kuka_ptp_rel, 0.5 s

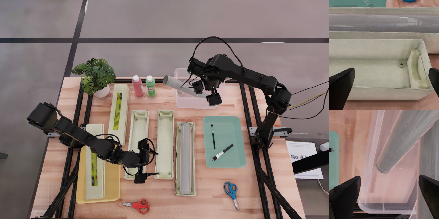R joints -30 103 97 -84 11 -42, 198 -195 181, 17 -9 -98, 97 20 15, 62. L joints -23 94 43 12 -17 -13, -122 56 94, -3 -81 -59, -100 3 0, 80. Camera -301 16 1025, 43 0 -90, 0 -100 0

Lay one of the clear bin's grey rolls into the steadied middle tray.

R: PTP_REL {A1 -4.88, A2 8.96, A3 9.43, A4 1.21, A5 7.70, A6 -2.74}
R: GRIP(62.8)
